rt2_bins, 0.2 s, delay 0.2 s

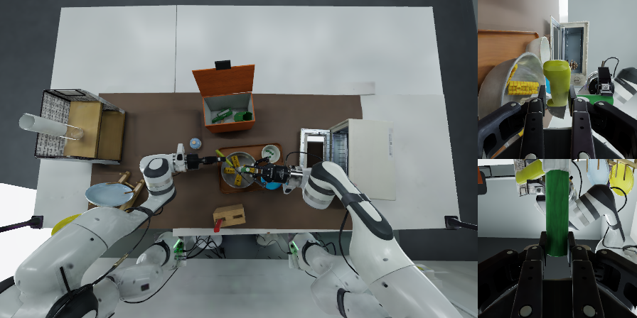R 450 -52 231, 14 99 -5, -99 14 3, 24. L 501 61 152, 10 -97 -21, -2 -21 98, 30. Camera 435 -17 874, 9 0 -100, 0 -100 0

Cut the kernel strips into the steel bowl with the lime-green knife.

0 128 128 131 128 128 128 255 128 128 128 128 128 128 254
